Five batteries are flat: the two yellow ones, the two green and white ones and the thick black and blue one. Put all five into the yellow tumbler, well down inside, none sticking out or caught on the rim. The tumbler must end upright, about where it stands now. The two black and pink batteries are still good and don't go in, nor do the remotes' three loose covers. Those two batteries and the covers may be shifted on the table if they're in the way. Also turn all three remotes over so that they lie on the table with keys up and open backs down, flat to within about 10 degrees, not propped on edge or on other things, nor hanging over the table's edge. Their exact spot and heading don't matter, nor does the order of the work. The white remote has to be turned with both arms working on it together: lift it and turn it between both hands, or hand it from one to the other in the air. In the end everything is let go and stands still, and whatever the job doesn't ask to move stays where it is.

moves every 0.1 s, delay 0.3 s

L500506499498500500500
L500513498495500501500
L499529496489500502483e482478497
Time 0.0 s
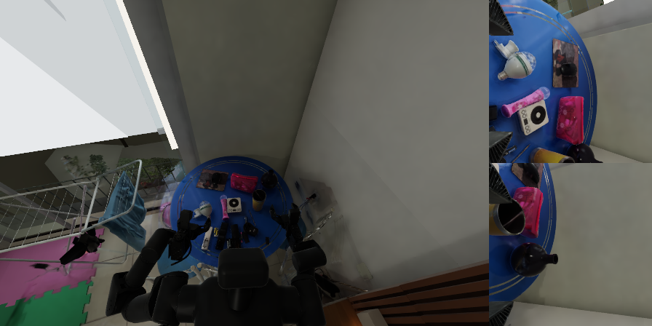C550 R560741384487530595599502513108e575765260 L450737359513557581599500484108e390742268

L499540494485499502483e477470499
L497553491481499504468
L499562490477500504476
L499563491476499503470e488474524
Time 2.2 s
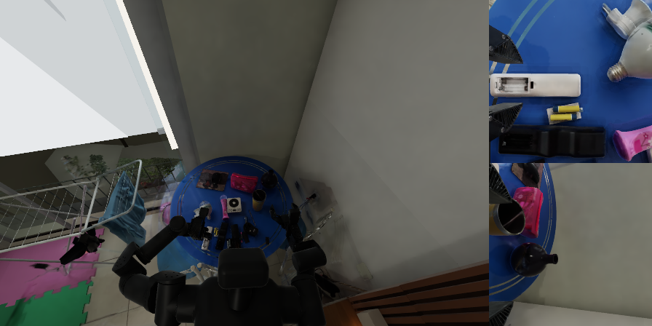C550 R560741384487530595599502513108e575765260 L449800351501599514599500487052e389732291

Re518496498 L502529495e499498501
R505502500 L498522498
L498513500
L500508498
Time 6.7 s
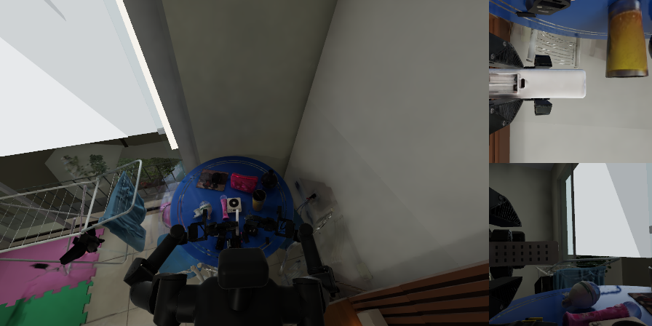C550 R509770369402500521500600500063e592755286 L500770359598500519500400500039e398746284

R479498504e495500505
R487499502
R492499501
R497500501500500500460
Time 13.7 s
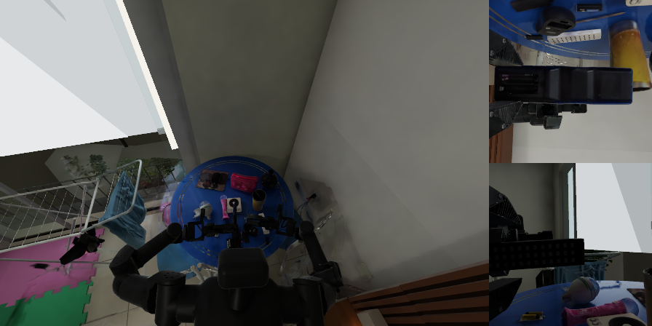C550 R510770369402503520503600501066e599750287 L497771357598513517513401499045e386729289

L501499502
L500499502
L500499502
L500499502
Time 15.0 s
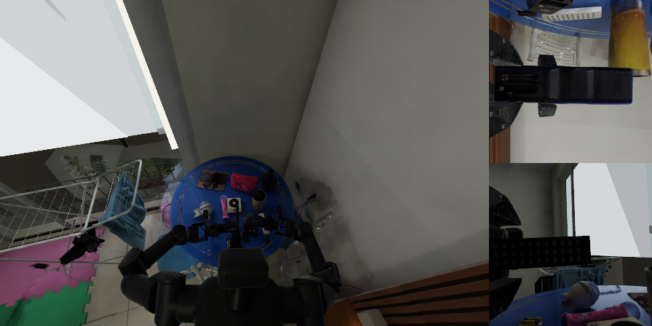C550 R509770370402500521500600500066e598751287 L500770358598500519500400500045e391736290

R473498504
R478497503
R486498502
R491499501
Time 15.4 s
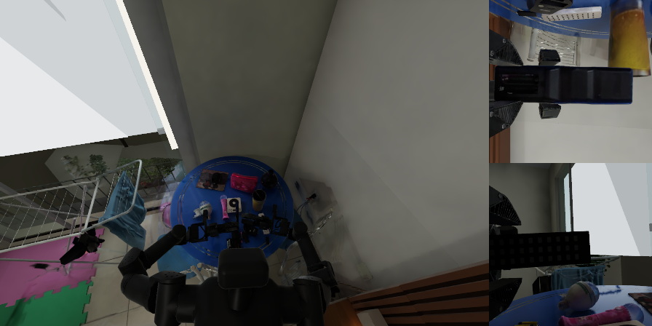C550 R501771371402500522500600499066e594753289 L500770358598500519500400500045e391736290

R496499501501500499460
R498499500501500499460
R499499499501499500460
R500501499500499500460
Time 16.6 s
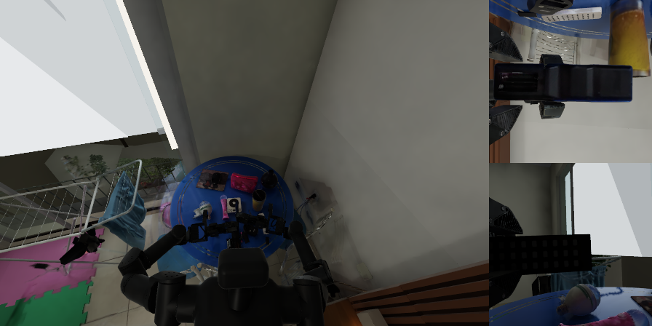C550 R496770372402501521501600500045e591754290 L500770358598500519500400500060e391735290

R520503482500501489490 L483506501499499512500
R529504474501501483490 L481511502498499519500
R541508470501501477490 L486515507498498527500
R548513471500501472490 L493519510497498533500
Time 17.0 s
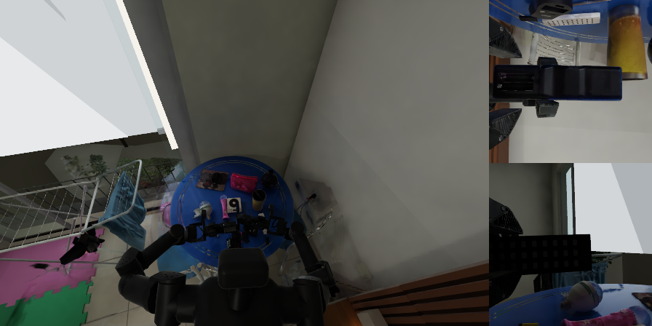C550 R498771369402506521506600500045e594753287 L497771358598506519506400501065e389733289

R554516484501501470490 L500518510496498534500
R557519496501501469490 L503520511496498535500
R557520512501501469490 L506520509496499534500
R553520523501501469490 L508519510497499533500e533519534
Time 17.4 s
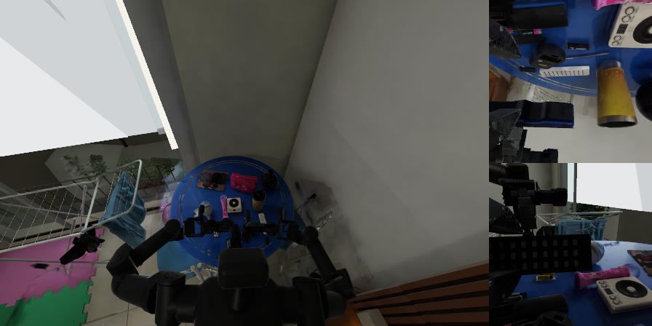C550 R516776359411540522541591500045e609746277 L491780362585548521548412508065e386727291

R548519534501501469490 L507521508497499534500e543522537
R544518541501500470490 L508522507496498534500
R535516549502500470490 L506521507496498531500
R529516553502501470490 L505520505497499528500
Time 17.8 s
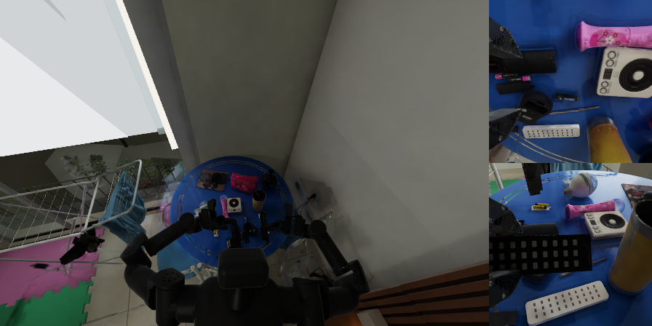C550 R540787364440577524579562499045e616736282 L491790366547586519586450515065e396730302

R517513550501500474490 L502516503498499520500e533492528
R511510546501500477490 L503511501498499512500e520486521
R504505534501500485490 L497505503500500507500
R500502522501500491490 L499502500
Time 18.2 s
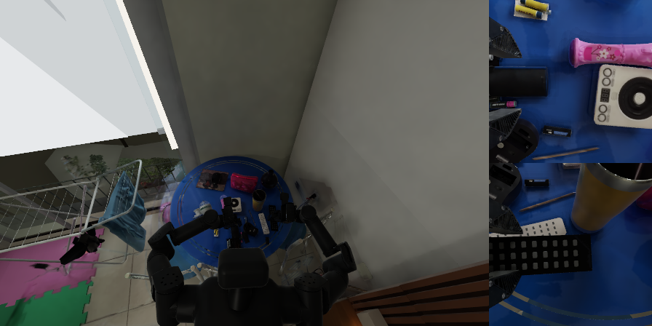C550 R556796382480595525598521498045e608733301 L493799368506599515598492519065e414735316

R501500511500500495490 L498502499
R498499503 L498502500e499492505
R499498502 Le499492505
L498500501
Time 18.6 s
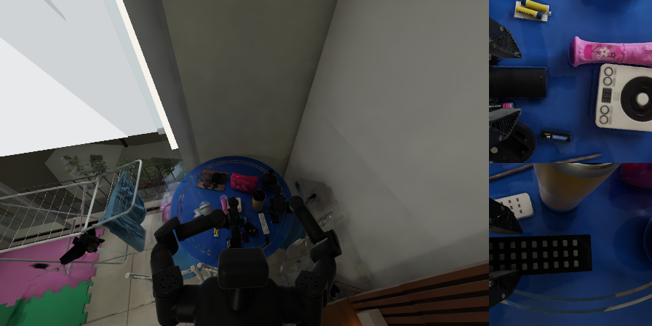C550 R559799394500597526600500498045e598731313 L493800369498599514598499519065e419732321

hold
hold
hold
hold
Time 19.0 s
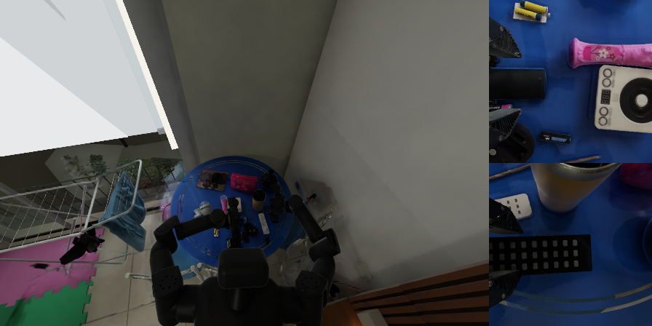C550 R558799395501597525600500498045e597731314 L493800369497599514598500519065e418730322

hold
hold
hold
hold
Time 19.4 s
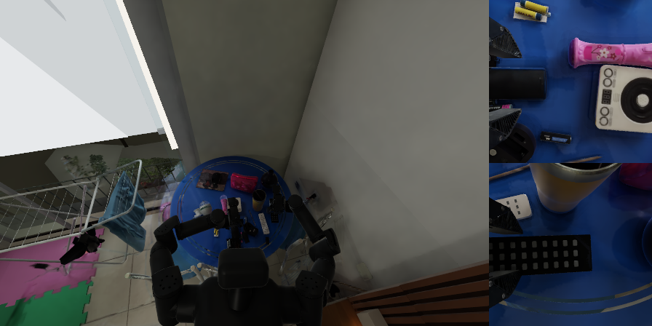C550 R558799395501597525600500498045e597731314 L493801369497599514598500519065e418730322

R500505500 L500506499
R500511500 L500512499
R500521499 L499523499499499501500
R500530497 L499531499e505497504
R500529496 L499528498e503495505
R500524497 L496520501
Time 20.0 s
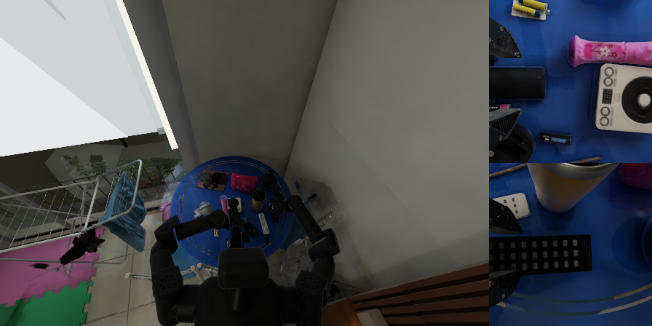C550 R558801396501596526600500498045e596731314 L493803369498599514598499519065e419730322

R500514498 L499511501
R500508498 L498507500
R499505499 L499504500e500495503
R499503499 L499503499e500494503
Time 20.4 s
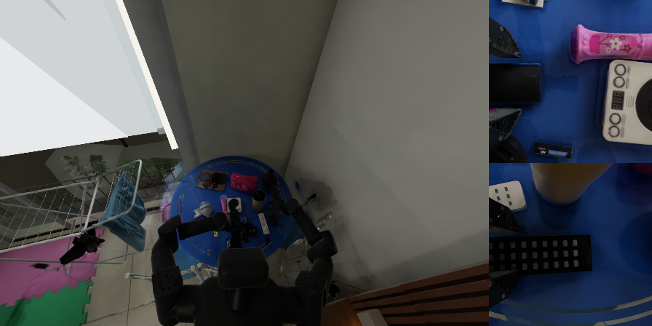C550 R558811395501597526600500498045e595733313 L493813369497599513598500520065e420730323

R500502499500500501514
R500501499500500501513
R502501498500501500511 L501500500500499500460
R501501498500500500505 L501500500500499500460
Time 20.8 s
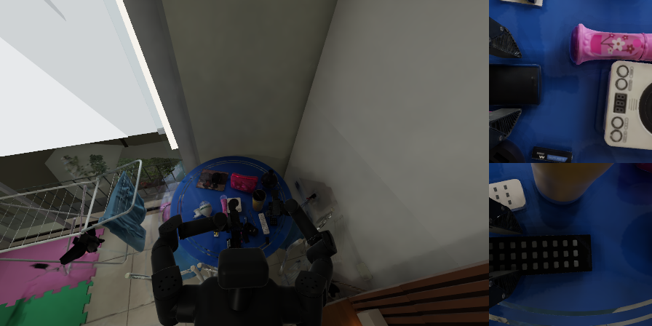C550 R558812395500597526600500498045e594734313 L493815369497599513598500520065e421729324

R500494499 L501500500500500500460e500490506
R500487500 L500500500500500500460e499487507
R496474498501500505500 L498494501501501500460
R493464495501500511500 L500488500500500499460
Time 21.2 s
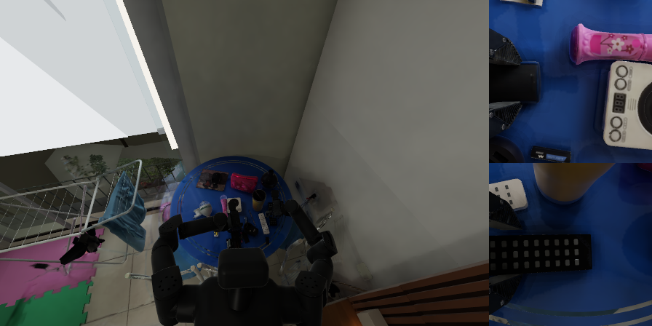C550 R558812394500597525600500498056e595734313 L493814369497599513598500521046e421728324

R488461486500500519500 L500478502501500493490
R482463477500500525500 L502471503502500487490
R477468471500500529507 L500468504503500479490
R472473466500499532507 L502466502504502473490
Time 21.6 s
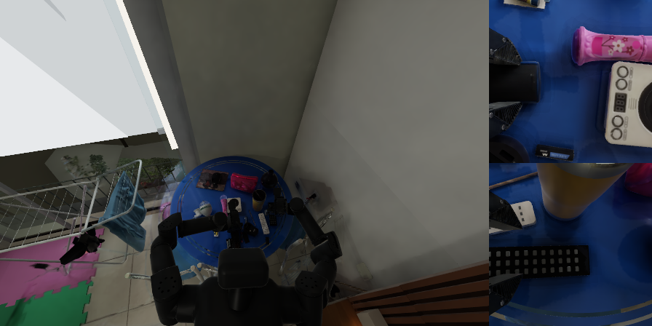C550 R554800392488596525599513499056e600732310 L493812368499599513598498519046e418725324

R471478464499499533508e516515460 L498469501503501470490
R470480463498499533505e509519460 L501471500503502468490
R467481464498500533506 L500473501503501468490
R466481465499500533500 L500473502503501467490
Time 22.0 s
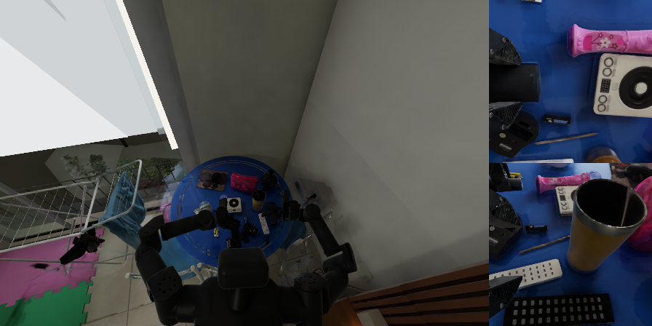C550 R542786380446580525583556501062e610734297 L494798369532593518592465516046e402721317

R464484466499499533500 L499475503503501467490
R461485467498499533500 L499475504503501468490
R463487475498499530500 L501475504503501468490
R467490481498499526500 L503475506503500467490e506519496
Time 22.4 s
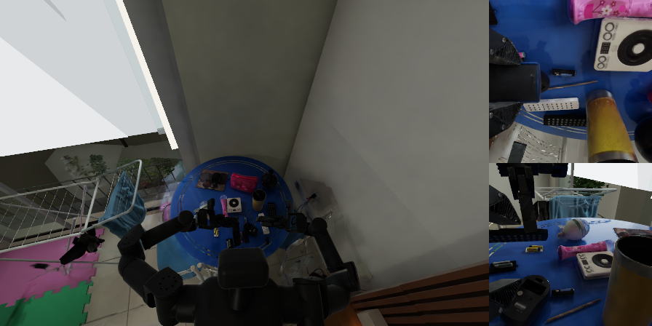C550 R527776367413544523546589502068e610743282 L496786369573565520565424508046e390719305

R477493491499500518500 L505480506502500471490e512522500
R485497496499500511500 L507483505501501475490
R494498499500500505500 L506488506501500483490
R498500499 L504493506501499489490
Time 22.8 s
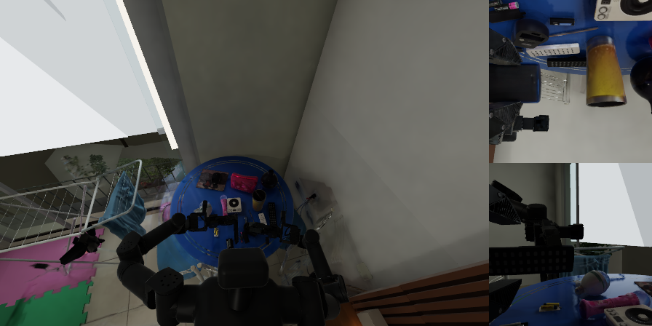C550 R513771357402507521507600501068e601753275 L497775370595523520523403502046e390723301

L502495504501499494490
L501497503
L500496504
L500495504
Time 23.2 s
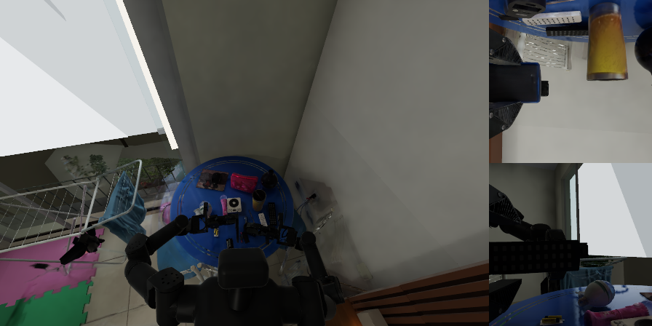C550 R510770357402500520500600500068e598755274 L499771370598502519502400500046e394729303

L500495504
L501495504
L501497502
L500498501
hold
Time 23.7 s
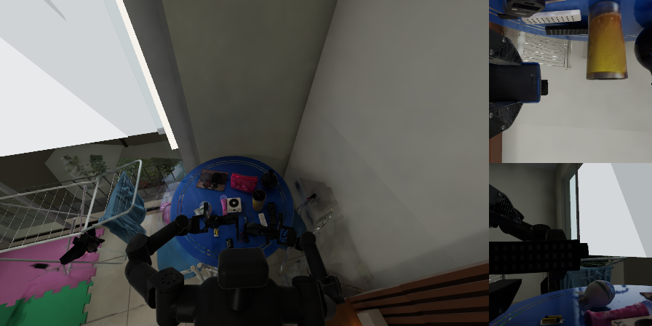C550 R510770357402500521500600500068e598755274 L500771371598501519501400500046e394729303

hold
hold
hold
R495500501
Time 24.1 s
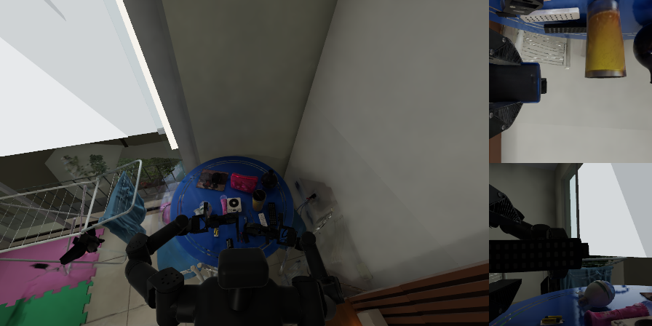C550 R510770357402500520500600500068e598755274 L500770371598500519500400500046e394729303

R489500503
R479501504
R472500506
R473500505
R478499504
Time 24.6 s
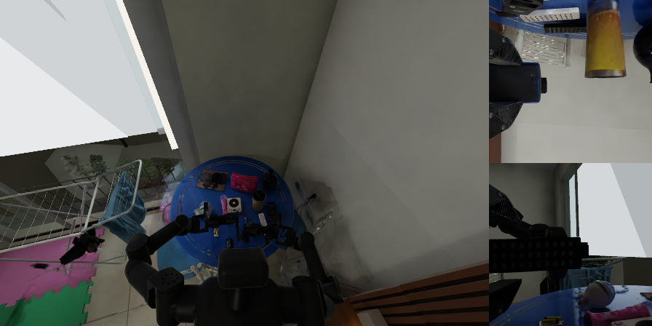C550 R507770357402500521500600500068e596756274 L500770371598500519500400500046e394729303

R487499503
R493500502
R497500502500500500460
R498500501500500500460
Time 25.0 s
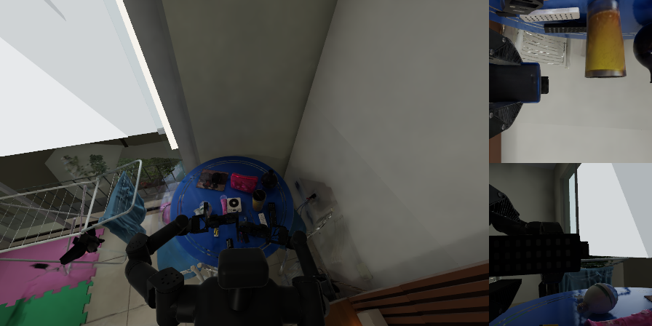C550 R498770359402500521500600500068e591758276 L500770371598500519500400500046e394729303

R499501501500500500460
R500502501500500499460
R500502501500500499460
R499501501500500499460
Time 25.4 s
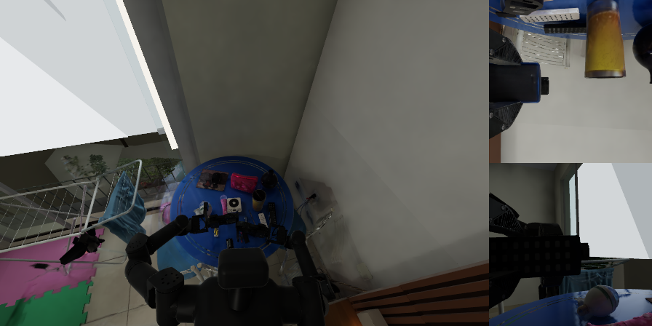C550 R497770359402499521499600500046e590759277 L499770371598500519500400500046e394729303

R500502500 L500500500500501500522
R500502500 L500500499500501500522
L500500500500500500520
L499502500500500501509
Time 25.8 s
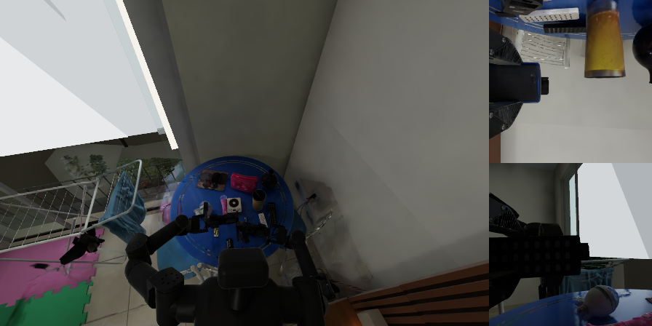C550 R497770359402499521499600500046e590759277 L499770371598500519500400500047e394729303

R507499499500500499490 L493502499500500502500
R514500498500500497490 L487502498500500504500
R532504499499502489490 L477505497499501512495
R545507501499503482490 L471507496499502519495
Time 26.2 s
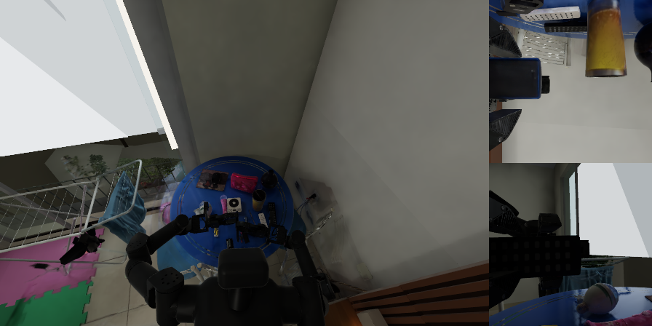C550 R497771359402500521500600500046e591758277 L499770371598500519500400500067e394728303

R557510511499503475490 L467510499500503527488
R561512517498503471490 L468514499500504533490
R562511526499504470490 L470514500501505535484
R559513529499503469490 L472516500500505535489
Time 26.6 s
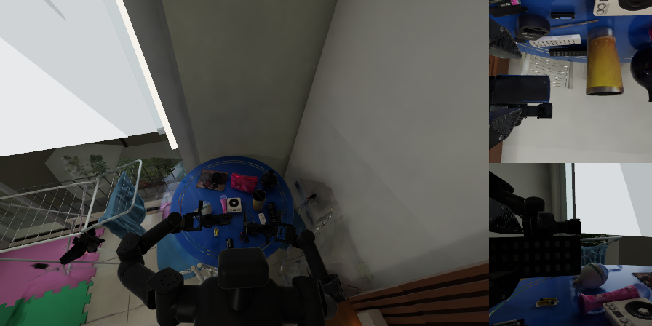C550 R511774360405521523521598498046e600753276 L489774370596523517523403502063e389722301

R557513533499503469490 L474518500500505535486
R556512536499503470490 L475520501500505535490e510497517
R555513537499503470490 L479522500499505535491e517503522
R554513538499503470490 L483523501499505535495
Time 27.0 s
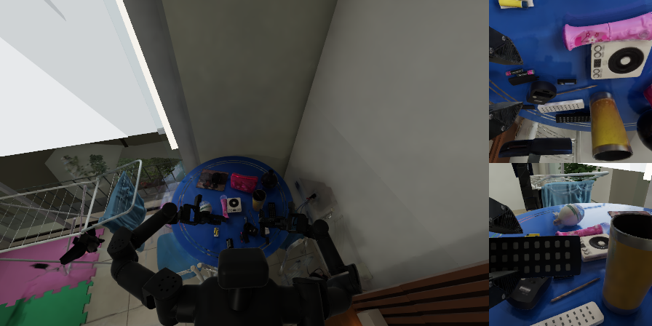C550 R537781370425561526561578492046e613740283 L476783369571569511570428500047e386713303

R551515540499503470490 L487523500500505532500
R547516541499503470490 L490523500500504528500
R538516538499503473490 L495517499499503519500
R531516535499502477490 L499512499499502512500
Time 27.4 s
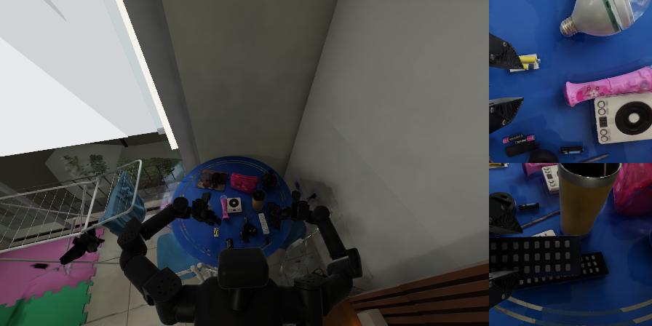C550 R562789384462589527589542486046e613731297 L465793370526596506596474495038e393713312

R519513525499501484490 L497506502500500506500
R509508516500501490490 L499502501
R503503508500500496490 L497500501
R499500502 L498500501
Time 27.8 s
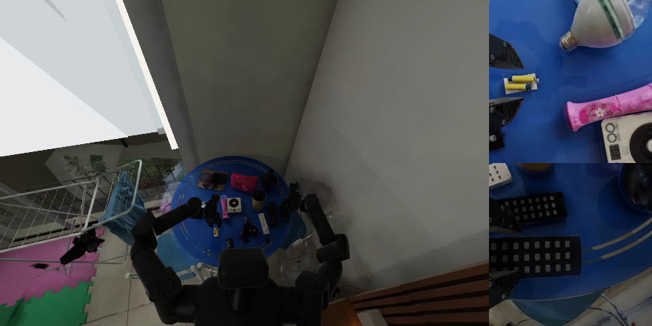C550 R578797399499597526598506481046e604728310 L464800369501600505600499491038e401714319

R499498501
hold
hold
R499505501 L499506501
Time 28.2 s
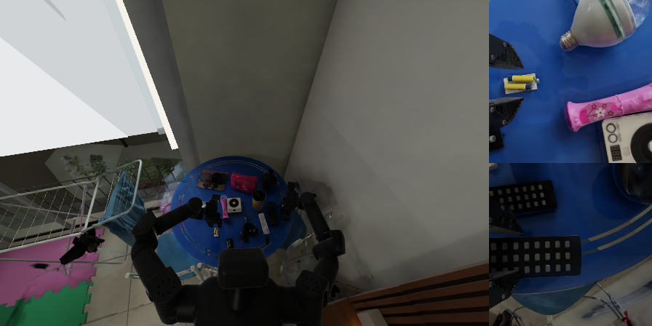C550 R580799401505597525598500481046e600727314 L463800369501600505600500491038e401715319

R499510501 L499512501
R499521500 L500522499
R499529499 L501529497
R499529496 L500527496
R499523497 L500522497
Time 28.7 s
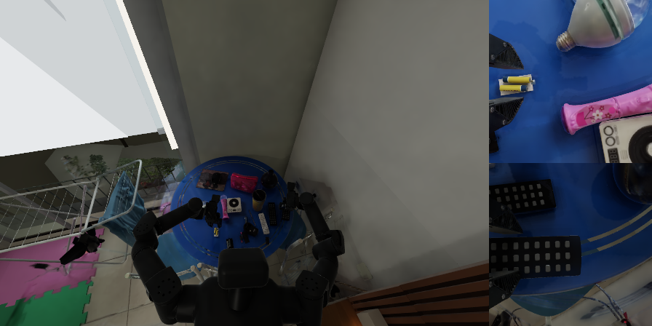C550 R580801402505596526598500481046e600727314 L463803370501600506600500492038e402715319

R499515498 L500513498
R499509498 L500508498
R499505499 L500504499
R500503499 L500502498
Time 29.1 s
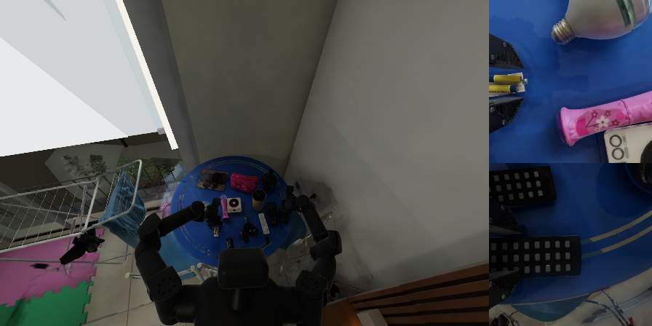C550 R580811402505597526598500481046e598729314 L463812370501600506600500491038e404719319

R500501499500500500514 L500502498
R500501499500500500514 L500502498
R500501499500501500512 L500502498500500500483
R500501499500501500505 L500501499500500500483
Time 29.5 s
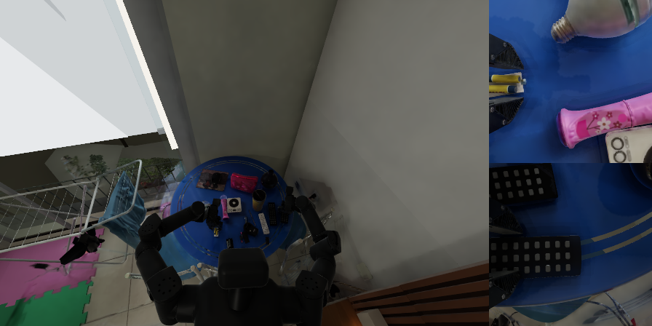C550 R580812402505597525598500481046e597729314 L463813370500600506600500492038e404719319

R499493499 L501501499499500500487
R499485499 L501501500500500500495
R492471495503501506500
R485461491505502511500 L500501500
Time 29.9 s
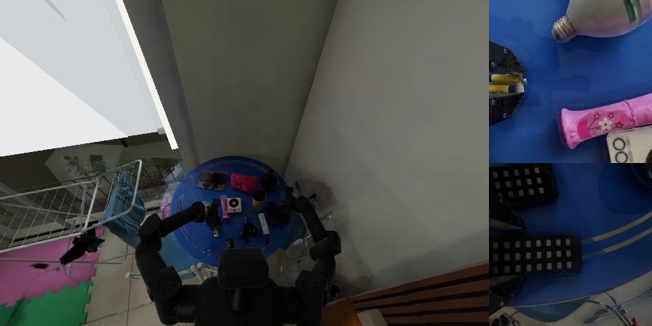C550 R580812402505597525598500481058e598730314 L463813370500600505600500492024e404720319

R476461481508504518500
R464463473511506525500
R457471464511506528495e525525435 L499500500500500500479
R452475460511506529495e515527431 L499500501500500500479
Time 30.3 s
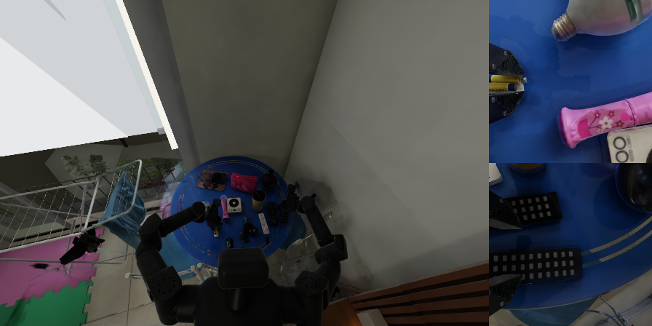C550 R574799399493595531597514479058e604731307 L464813369501600505600500491021e405720319

R450478459511507530494 L500500501500500500481
R451480459511507530500 L500500501500500500481
R448482459511506530500 L499494501500499500481
R447482460511507530500 L500487501
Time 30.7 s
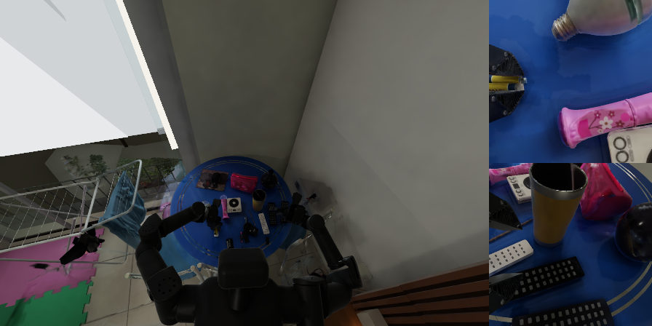C550 R554784387459577549579556477054e612740283 L464813369501600505600500491020e404720319

R445481464511507531500 L505474502503497492490
R444481466510507531500 L509463504505495486490
R448485475509506528500 L510460505507491479490
R450488482508505526500e446516466 L518461504509490472490
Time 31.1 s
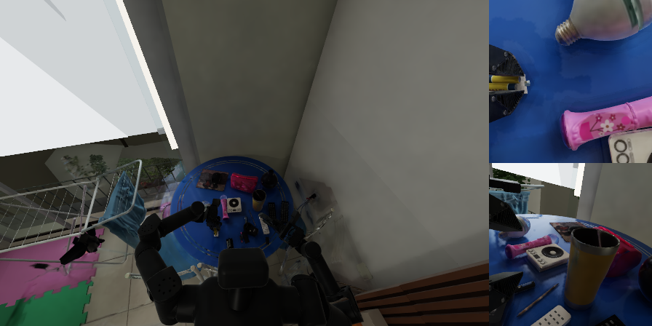C550 R532773373437542566545588487052e605750255 L463810369502600505600498493019e402719318

R465493492505504518500e462511483 L517465504510488470490
R477498496502502512500 L520467504510487470490
R491499500501501505500 L523470502510488469490e478503460
R496501500 L524471502510488469490e484505464
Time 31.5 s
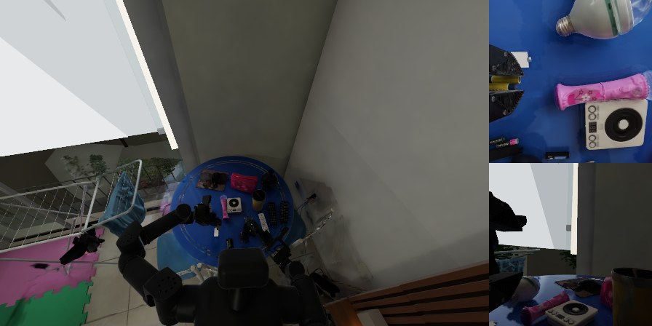C550 R512765365434505575507600499052e587758238 L469795372534592519593465504019e389715306

L523473502509487469490
Re511498504 L525473502509488469490
Re513497505 L526476502509488469490
L527477504509488469490
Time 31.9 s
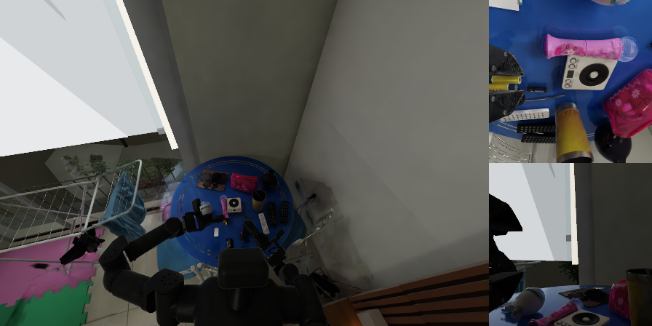C550 R507765364434500575500600501052e582759237 L479781375565563542565425511019e381716291

L526482503507489472490
L524486503506491475490
L517491503504494483490
L510498503502496490490e512522497
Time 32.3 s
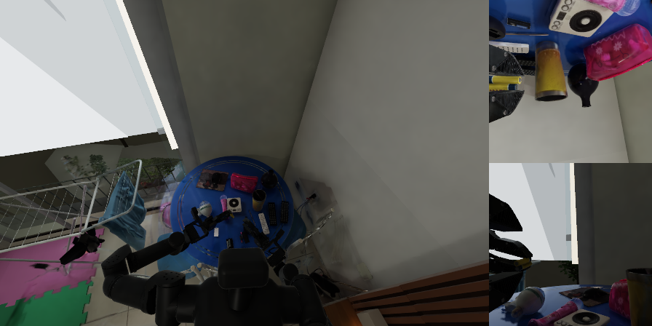C550 R507765364434500575500600500052e584759238 L488769379575521562523403505019e382722286

L504499503501498495490e507513496
Re506498502 L502500501
Re506498502 L500498501
L500498500
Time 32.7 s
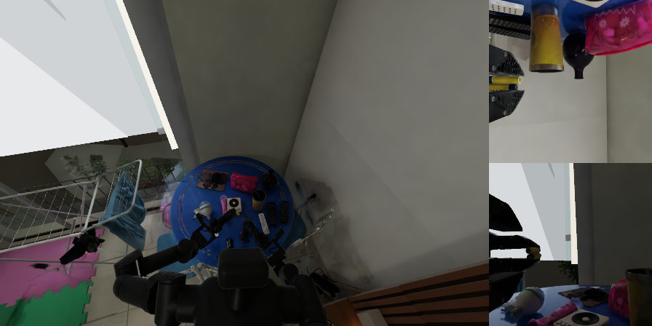C550 R507765365435500576500600500052e585759238 L495766380573501569501400500019e387732286

L500498500
L501498500
L501498500
hold
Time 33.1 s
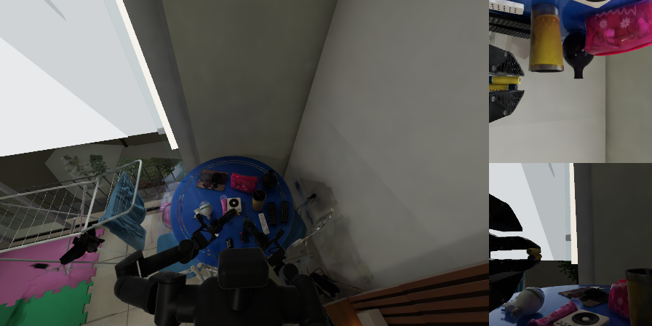C550 R507765365435500576500600500052e586758238 L495766380572500569500400500019e387733285

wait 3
R497500504
R494500508
R488500516
R482500522
R483498521
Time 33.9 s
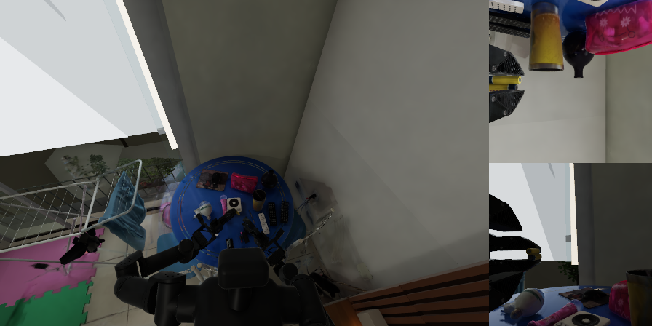C550 R507765365434500575500600501052e585759240 L495765380572500569500400500019e387733285

R486499518
R492500511e502502516
R495500506e508500511
R497502502499500500460
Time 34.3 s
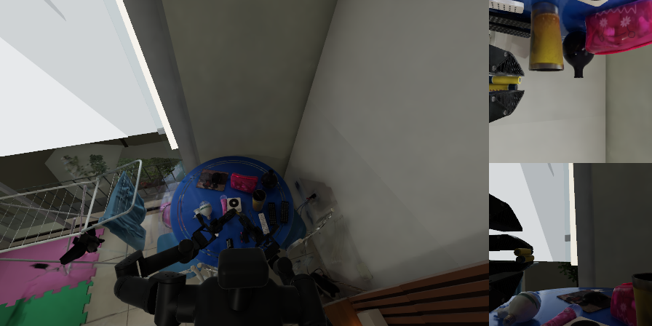C550 R501765373434500576500600501052e581762247 L495765380572500569500400500019e387733285

R498502501499500500460
R500502500500500500460
R500501500500500500476e504499502
R500501500500500500481
